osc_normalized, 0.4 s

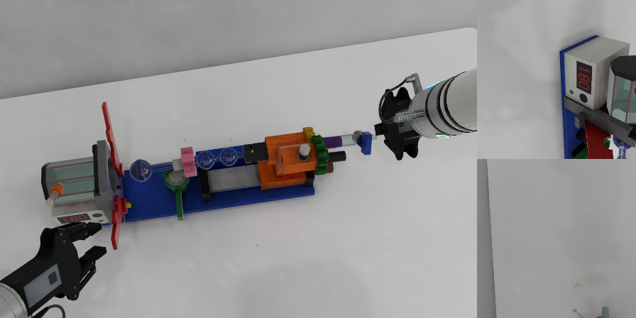R 444 -195 158, 41 6 -91, -91 -2 -41, 0. L 346 204 146, 62 -49 -61, 70 0 71, 26. Camera 110 55 785, 45 -7 -89, -15 -99 0

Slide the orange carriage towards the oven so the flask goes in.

[0.052, -0.101, -0.140, -0.052, -0.027, -0.038, 1.00, 0.000, 0.000, 0.000, 0.000, 0.000, 0.000, 0.13]
